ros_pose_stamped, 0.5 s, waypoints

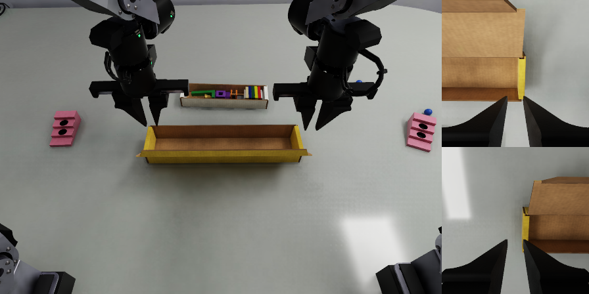R 274 -169 79, -1 0 -100, 1 100 0, 20. L 299 139 72, 1 -2 -100, 1 100 -2, 20. Camera -88 8 471, 62 -1 -78, -2 -100 0
right_pose: {position: {x: 0.2744, y: -0.1687, z: 0.0793}, orientation: {x: -0.003, y: -1.000, z: 0.002, w: 0.003}}
right_gripper: {position: 0.0196}
left_pose: {position: {x: 0.2985, y: 0.1385, z: 0.0718}, orientation: {x: 0.006, y: 1.000, z: -0.008, w: 0.005}}
left_gripper: {position: 0.0197}

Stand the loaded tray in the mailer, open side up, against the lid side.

right_pose: {position: {x: 0.2579, y: -0.2616, z: 0.1270}, orientation: {x: -0.004, y: -1.000, z: 0.002, w: -0.004}}
right_gripper: {position: 0.0497}
left_pose: {position: {x: 0.3989, y: 0.1027, z: 0.0705}, orientation: {x: 0.027, y: 1.000, z: -0.002, w: 0.004}}
left_gripper: {position: 0.0204}
